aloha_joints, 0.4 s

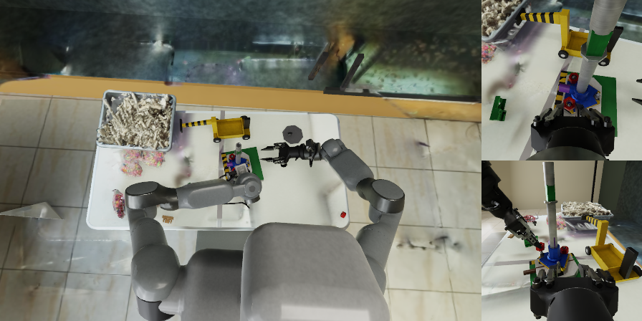R joints -8 56 -66 44 59 28 -57, 519 -46 136, 3 90 -43, 100 -3 -1, 44. L joints 16 -64 57 -95 -108 -10 -85, 439 72 121, 46 21 -86, 40 -92 -1, 24. Camera 70 47 1388, 32 0 -95, 5 -100 1
[0.287, -1.120, 0.998, -1.657, -1.878, -0.178, -1.479, 0.27, -0.134, 0.984, -1.159, 0.773, 1.026, 0.493, -1.002, 0.49]

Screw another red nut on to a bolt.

[0.267, -1.127, 1.031, -1.643, -1.896, -0.203, -1.463, 0.00, -0.134, 0.984, -1.159, 0.773, 1.026, 0.493, -1.002, 0.51]
